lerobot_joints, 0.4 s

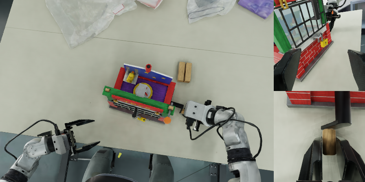R joints -42 -61 39 17 21 3 63, 296 -159 24, 15 62 -77, 99 -12 10, 16. L joints 27 61 -3 -17 -39 -41 -45, 171 120 118, 43 -90 -3, -88 -42 -23, 60. Camera 141 -16 837, 24 4 -97, 17 -98 0
{"right_j1.pos": -42.0, "right_j2.pos": -61.0, "right_j3.pos": 38.9, "right_j4.pos": 16.7, "right_j5.pos": 21.3, "right_j6.pos": 2.6, "right_j7.pos": 63.3, "right_grip.pos": 19, "left_j1.pos": 26.9, "left_j2.pos": 61.0, "left_j3.pos": -3.0, "left_j4.pos": -16.7, "left_j5.pos": -38.8, "left_j6.pos": -41.5, "left_j7.pos": -44.9, "left_grip.pos": 73}

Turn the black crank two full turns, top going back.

{"right_j1.pos": -39.8, "right_j2.pos": -66.6, "right_j3.pos": 36.7, "right_j4.pos": 7.3, "right_j5.pos": 25.1, "right_j6.pos": 7.8, "right_j7.pos": 62.6, "right_grip.pos": 17, "left_j1.pos": 26.9, "left_j2.pos": 61.0, "left_j3.pos": -3.0, "left_j4.pos": -16.7, "left_j5.pos": -38.8, "left_j6.pos": -41.5, "left_j7.pos": -44.9, "left_grip.pos": 72}
